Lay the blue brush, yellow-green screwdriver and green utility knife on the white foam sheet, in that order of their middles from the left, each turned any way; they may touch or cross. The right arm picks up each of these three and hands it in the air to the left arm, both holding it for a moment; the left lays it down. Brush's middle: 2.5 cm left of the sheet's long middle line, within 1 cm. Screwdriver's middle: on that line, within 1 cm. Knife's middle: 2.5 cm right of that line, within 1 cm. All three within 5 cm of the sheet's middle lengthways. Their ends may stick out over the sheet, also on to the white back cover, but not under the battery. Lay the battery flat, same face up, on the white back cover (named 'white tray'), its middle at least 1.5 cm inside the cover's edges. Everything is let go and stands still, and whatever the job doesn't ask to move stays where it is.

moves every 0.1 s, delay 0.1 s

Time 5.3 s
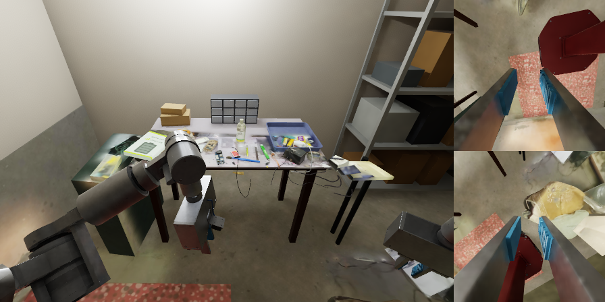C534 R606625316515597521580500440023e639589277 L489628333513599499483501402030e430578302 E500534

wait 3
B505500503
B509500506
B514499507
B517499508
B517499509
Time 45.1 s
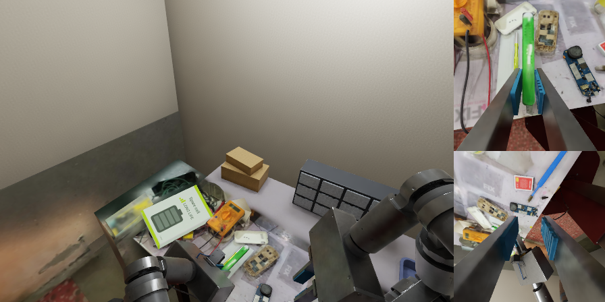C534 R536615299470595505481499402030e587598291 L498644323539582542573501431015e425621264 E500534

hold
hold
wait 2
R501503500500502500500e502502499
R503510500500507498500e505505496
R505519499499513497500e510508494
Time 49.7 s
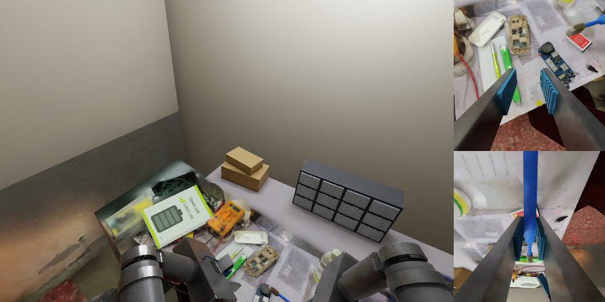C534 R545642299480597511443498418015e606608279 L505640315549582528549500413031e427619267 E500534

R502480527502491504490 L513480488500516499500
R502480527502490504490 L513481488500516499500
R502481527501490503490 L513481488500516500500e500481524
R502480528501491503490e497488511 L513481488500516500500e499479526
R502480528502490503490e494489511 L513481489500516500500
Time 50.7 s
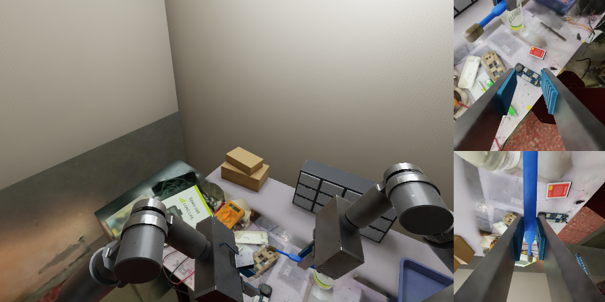C534 R546627320469595509467498406015e608597288 L515625307557582506510500401031e430607281 E500534

hold
R494505496500497499490e496502500
R479517488500488498490e485506500
R464529479500477496490e474510499
R457533473500473495490e468511498
R460530473501475496490e470510496
R474520481501483498490e480508496
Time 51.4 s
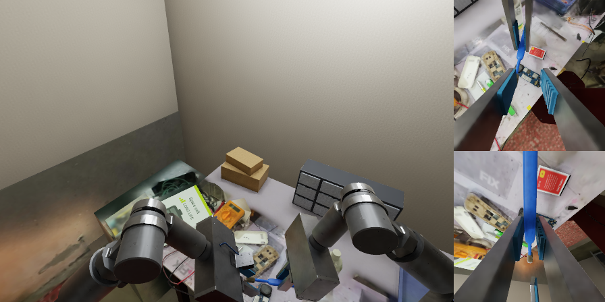C534 R532639311474596500499499400015e599601288 L515625307557582506511500401031e430607281 E500534

R490508492500494500490e492504498
R498501498
hold
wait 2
R498488501
R496476502
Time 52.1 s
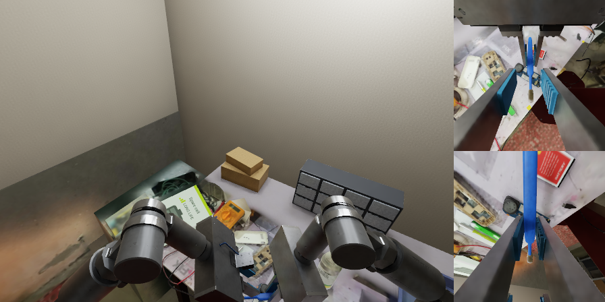C534 R527642307475597497510499400015e594602287 L515625307557582506510500401031e430607281 E500534

R495472502
R495472502
R496478501e483493505
R497483500e483498502
R498491499
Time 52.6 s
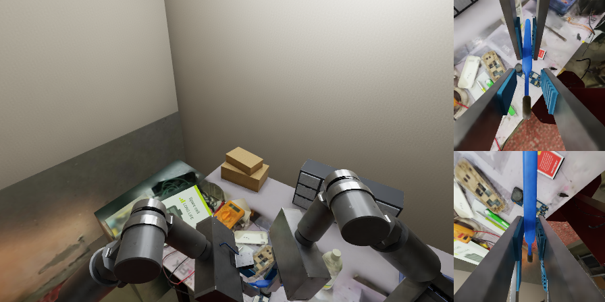C534 R525629308474597497509500400015e588596291 L515625307557582506511500401031e430607281 E500534

R499496500
hold
hold
hold
hold
L500500501500500500469
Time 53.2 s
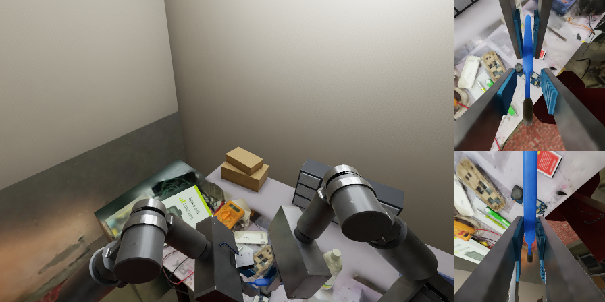C534 R524627308475597497510500400015e586596292 L515625307557582506511500401031e430607281 E500534

L500500501500500500469
L500500500500500500489
L500500500500500500489e495497504
L500500500500500500489e495497504
hold
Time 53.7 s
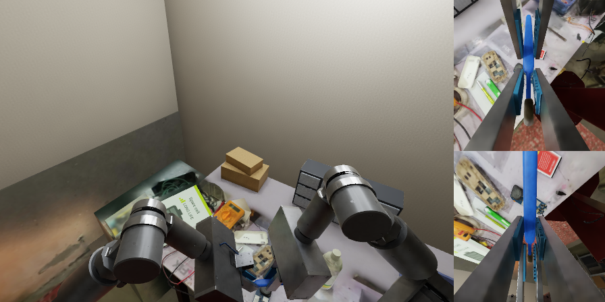C534 R524627308474597497510500401015e586596292 L515625307557582506511500401012e429606282 E500534

hold
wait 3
R500500500500500500540
R500500500500500500540
R500500499500500500540
R500500500500500500517
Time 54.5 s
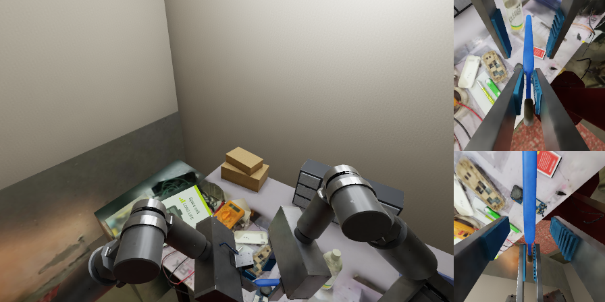C534 R524627308475597497510499400060e586596292 L515625307557582506511500401012e429606282 E500534

R500500500500500500506
hold
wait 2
R503488500
R507475501
R505483501
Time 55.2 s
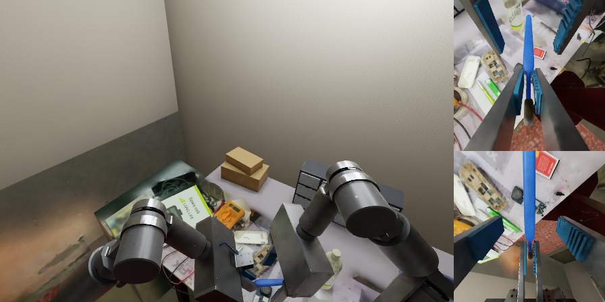C534 R525623308475597497509499400071e586595292 L515625307557582506511500401012e429606282 E500534

R501496500
hold
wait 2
L498503504500498500490e498503498
L492509513500491499490e493510493
L484517524500482498490e487518486
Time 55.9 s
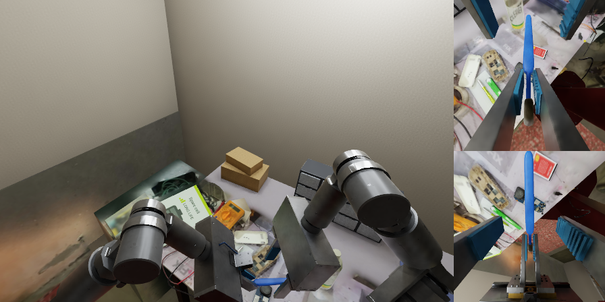C534 R526620308474597497509500400071e586592294 L514626308557582508514500401012e428607281 E500534

L475524531500476497490e482524479
L467528533500473497490e480526473
L460529531501472498490e479526470
L457526527502474498490e479523469
L459522521503478498490e481519471
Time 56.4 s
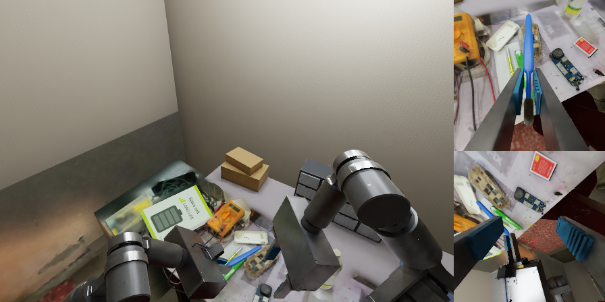C534 R526620308474597497509500400071e586592294 L497639324551579535557500418012e419619269 E500534

L467516514502482499490e485513477
L479509507501489500490e492507487
L492503503501497500490e497503494
hold
hold
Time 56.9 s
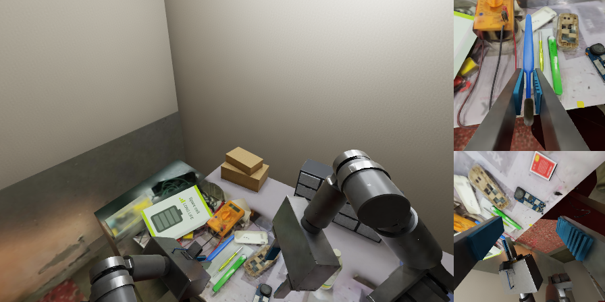C534 R526620308474597497509500400071e587593293 L486645329543577547574501432012e413624260 E500534

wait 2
R503506502500503501500e506505497
R511523503501510503500e521520488
R522542502501517504500e539534474
R531552495500521504500e550539462
R533551486500520504500e552536455
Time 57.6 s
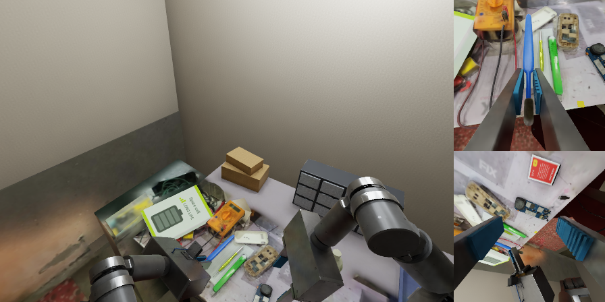C534 R532632309470595503491501400071e596601287 L486645329543577547573501432012e413624260 E500534

R529542481500515503500e545526456
R519526484499508501500e529514470
R508510493e511505488
R502502499
hold
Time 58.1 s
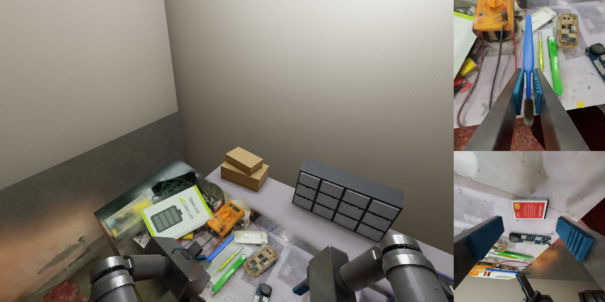C534 R542647302468594508473499404071e613612272 L486645329543577547573501432012e413624260 E500534

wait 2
R499505501501500501500 L500506500
R499510501 L501512499
R500513500 L500515499
R500511501 L500513500e505505487
R500512501 L500512500e506505486
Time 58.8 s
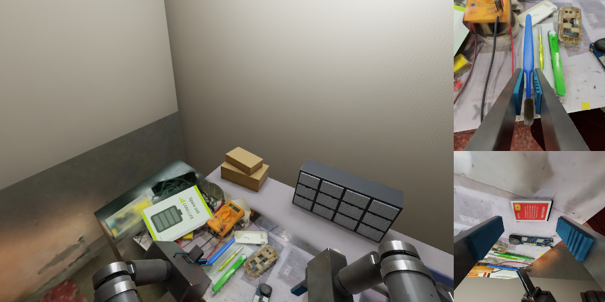C534 R541651303467594510473500404071e614613270 L486649329543577547573501432012e412625258 E500534

R500513500 L501512500
R501509499 L500509499
R500505500 L499505499
R500502500501500500460e497504495 L500502500500499500514
R500501500501500500460e497504496 L500501500500499500507
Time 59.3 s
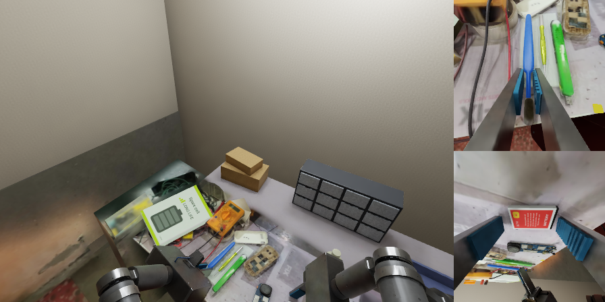C534 R542655303467594510473500404064e614614267 L486653329543577547573500432015e413627254 E500534

R500501499500500500460
R500500500500500500460
R500500500500500500460
hold
hold
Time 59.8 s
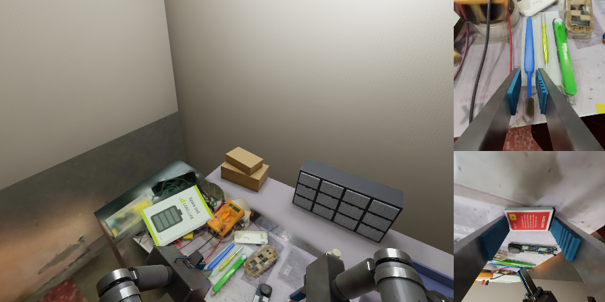C534 R542655303467594510472501404056e614615267 L486654329543577548574501432019e413627254 E500534

R500491500 L500491501
R500482500 L500482500
R494477517500507500490 L491477503500500500526
R488475534500514500490 L481475506500500500526
R486474540500516500490 L477475507500500500507
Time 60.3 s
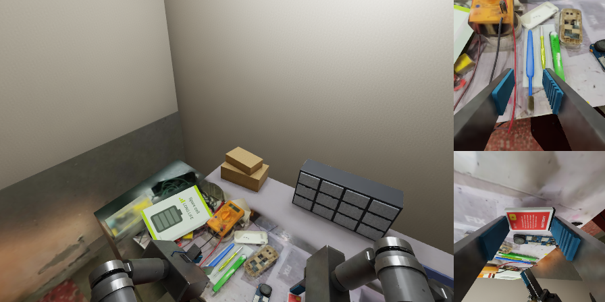C534 R540649307468594512466500406056e610612272 L484646330544576548574500433041e414626257 E500534

R486474539500516500490 L477476507
R486474539500516500490 L477476507
R486474539500515500490 L478475507
R486474539501515500490 L477475507
R486474538501516501490 L477475507
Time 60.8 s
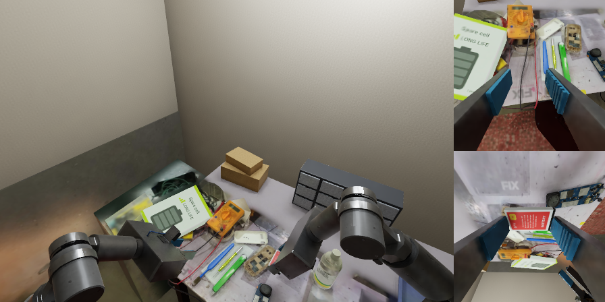C534 R533635328473594521439500421056e596603286 L471633333544576548574500433045e409622265 E500534

R491485522500509501490e480488510 L487486504
R497495505e490499501 L497496501e504499501
hold
hold
hold
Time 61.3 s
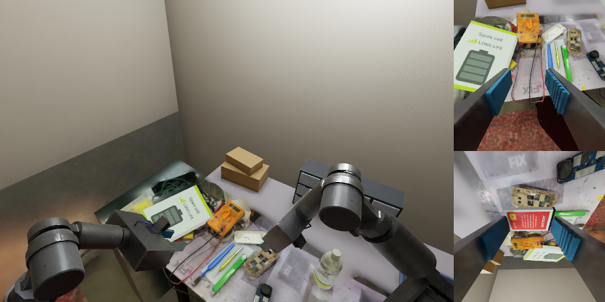C534 R530629336475594524430500428056e589598290 L467628335543576548574500433045e408620268 E500534

hold
R497503504500503500490e496499501
R491512515498512500490e489498501
R486522526497521500490e480496501
R485527532499525500490e475496501
R489528533501525499490e475496500
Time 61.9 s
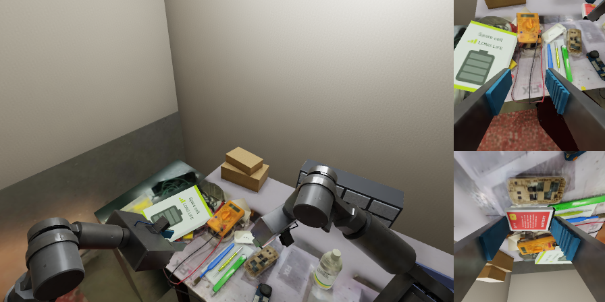C534 R526636344481594526416498446056e584597291 L467628335543576548574500433045e408620268 E500534

R493524528501521499490e478495499
R497514518501513499490e485496500
R499505507501505499490e494498500
hold
hold
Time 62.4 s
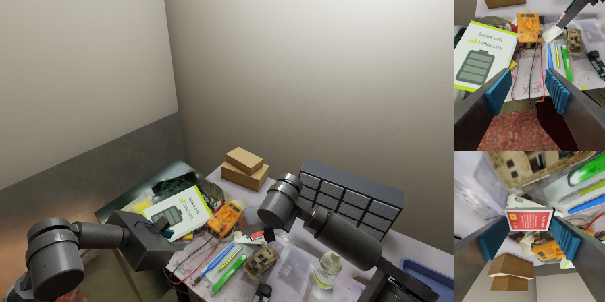C534 R524645354490594532405500469056e576595290 L467628335543576548574500433045e408620268 E500534

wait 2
R499505502
R498511505
R498513505
R498511504
R498511504
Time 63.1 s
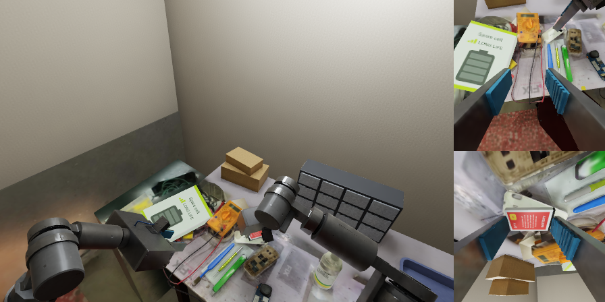C534 R523648356490594532405500470056e575596290 L467628335543576548574500433045e408620268 E500534

R498512505
R499509503
R500505501
R500502501501500501514
R500501500501500501511e505499502
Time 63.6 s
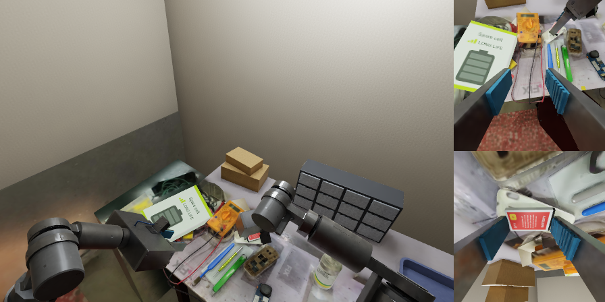C534 R522653358490594533405500470058e574596289 L467628335543576548574500433045e408620268 E500534

R500501500500500500506e503497502
hold
hold
hold
hold
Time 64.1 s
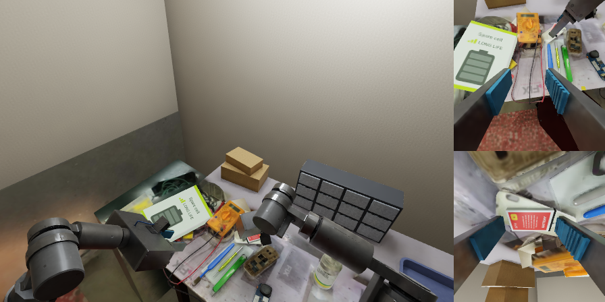C534 R522653357490594533405500470068e576596290 L467628335543576548574500433045e408620268 E500534

R500491500
R500482500
R509471487
R519463475
R524462472
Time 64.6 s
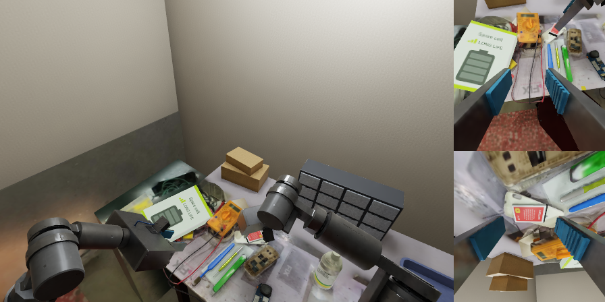C534 R524643354489594533405500469068e578595291 L467628335543576548574500433045e408620268 E500534

R523462471
R523462471
R523462471
R513478484
R503495497
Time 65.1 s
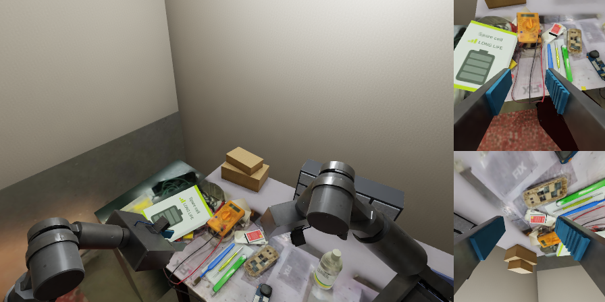C534 R536624339489594533405500469068e585595292 L467628335543576548574500433045e408620268 E500534

hold
hold
hold
hold
hold
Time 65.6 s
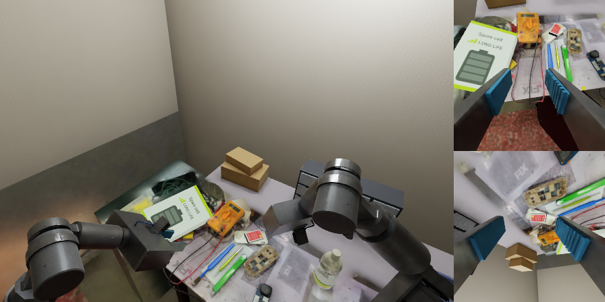C534 R536623339489594533405500469068e585595292 L467628335543576548574500433045e408620268 E500534

hold
hold
hold
hold
hold
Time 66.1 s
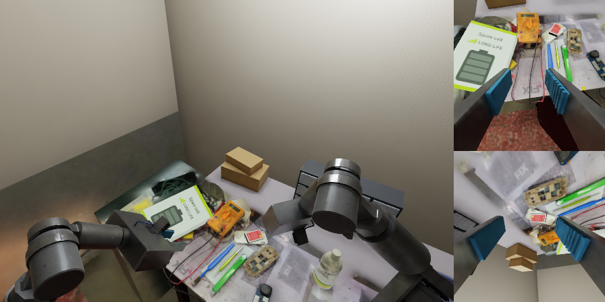C534 R536623339489594533405500469068e585595292 L467628335543576548574500433045e408620268 E500534

hold
hold
hold
hold
hold
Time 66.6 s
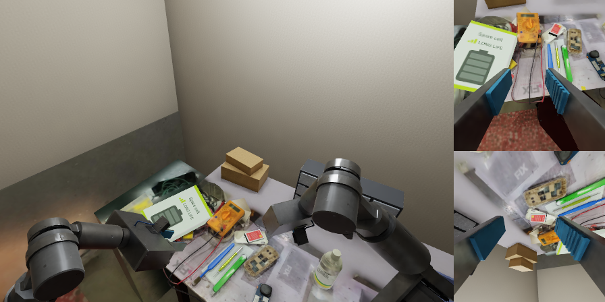C534 R536623339489594533405500469068e585595292 L467628335543576548574500433045e408620268 E500534

done
